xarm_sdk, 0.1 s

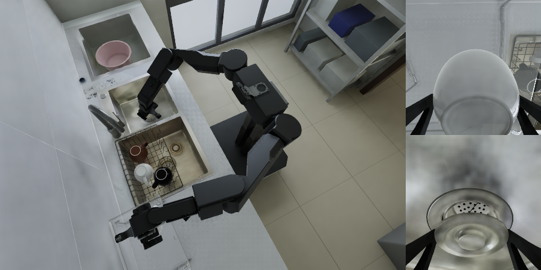R 606 -394 21, 9 -15 -98, 87 50 1, 87. L 763 292 350, 7 1 -100, -1 -100 -1, 99. Base. Camera 563 361 1221, -17 -35 -92, -90 44 0
right.set_servo_cartesian([606.3, -394.1, 21.4, 179.7, 10.2, 119.8])
right.set_gripper_position(741)
left.set_servo_cartesian([763.1, 291.6, 350.0, -179.7, -4.1, -0.3])
left.set_gripper_position(843)
base.move(0.0, 0.0, 0.0)

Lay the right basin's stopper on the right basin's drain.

right.set_servo_cartesian([607.3, -394.2, 22.0, 179.5, 10.4, 119.8])
right.set_gripper_position(400)
left.set_servo_cartesian([759.2, 281.7, 380.4, -179.5, -6.0, -0.9])
left.set_gripper_position(850)
